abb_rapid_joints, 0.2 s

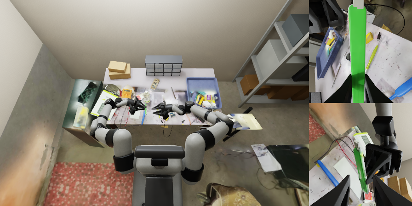R joints -49 43 -74 -88 -11 -49 -9, 367 32 157, -5 96 -26, 59 24 77, 30. L joints -28 39 -34 -66 -4 -79 -56, 413 100 114, -15 -90 -40, -49 42 -77, 16. Camera -122 11 1205, 46 1 -89, 1 -100 -1
T_ROB_R: MoveAbsJ [-48.9,43.1,-74.4,-87.9,-11.2,-48.6,-9.3], vmax, fine, tool0;
T_ROB_R: g_MoveTo 30.4;
T_ROB_L: MoveAbsJ [-28.0,39.4,-33.6,-66.2,-3.9,-78.7,-56.3], vmax, fine, tool0;
T_ROB_L: g_MoveTo 16.0;

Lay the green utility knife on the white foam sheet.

T_ROB_R: MoveAbsJ [-54.0,41.8,-77.7,-90.9,-12.1,-41.1,-15.5], vmax, fine, tool0;
T_ROB_R: g_MoveTo 31.8;
T_ROB_L: MoveAbsJ [-28.5,37.1,-27.9,-64.7,-8.8,-81.3,-64.5], vmax, fine, tool0;
T_ROB_L: g_MoveTo 0.0;
